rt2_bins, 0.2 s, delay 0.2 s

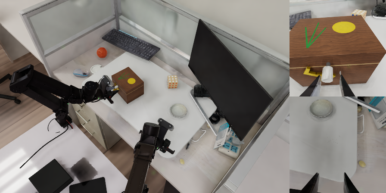R 240 -216 131, 69 10 -71, 14 -99 -1, 36. L 298 192 79, 93 -12 -35, -14 -99 -2, 29. Camera -150 -491 1063, 43 43 -79, 71 -70 0

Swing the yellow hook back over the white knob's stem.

0 128 128 128 128 128 128 151 128 127 128 128 127 128 168
